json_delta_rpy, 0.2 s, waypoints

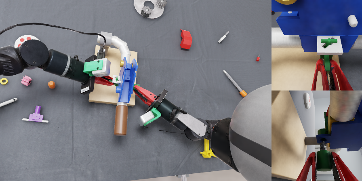R 363 20 91, 64 77 -5, 9 -1 100, 18. L 382 115 107, -12 -86 -49, -99 14 -1, 6. Camera 153 198 700, 31 -25 -92, -10 -97 24

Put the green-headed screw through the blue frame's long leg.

{"right": {"position": {"x": 0.0, "y": 1.6, "z": 1.6}, "rotation": {"roll": -0.2, "pitch": -0.4, "yaw": 0.1}, "grip": 0.00}, "left": {"position": {"x": 0.0, "y": 1.2, "z": -2.0}, "rotation": {"roll": 0.1, "pitch": 0.0, "yaw": 0.4}, "grip": 0.00}}
